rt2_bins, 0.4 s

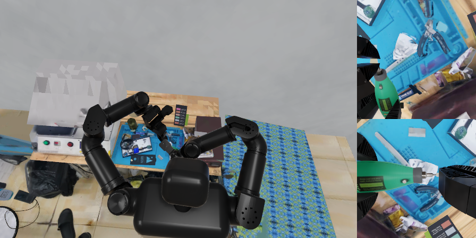R 319 30 88, 45 4 -89, 71 -62 33, 48. L 380 124 133, -18 -25 -95, -54 -78 31, 7. Camera -111 25 1190, 52 2 -85, 8 -100 3

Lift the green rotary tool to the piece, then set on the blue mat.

0 128 128 128 128 128 128 249 128 127 124 128 128 128 255
